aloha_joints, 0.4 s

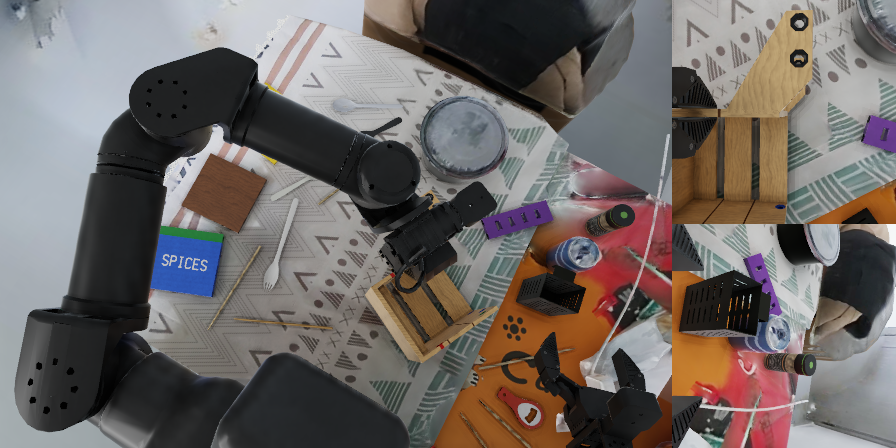R joints 28 -11 -36 -155 -6 68 44, 370 -345 134, 77 22 -60, 27 -96 -1, 108. L joints -102 23 -104 -106 176 33 75, 334 -31 151, -2 1 -100, -45 -89 0, 7. Camera 164 18 1035, 19 11 -98, 49 -87 0
[-1.788, 0.393, -1.820, -1.843, 3.069, 0.574, 1.308, 0.07, 0.494, -0.190, -0.620, -2.702, -0.109, 1.195, 0.760, 1.00]

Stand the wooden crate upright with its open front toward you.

[-1.839, 0.397, -1.797, -1.845, 3.126, 0.588, 1.327, 0.00, 0.494, -0.190, -0.620, -2.702, -0.109, 1.195, 0.760, 1.00]
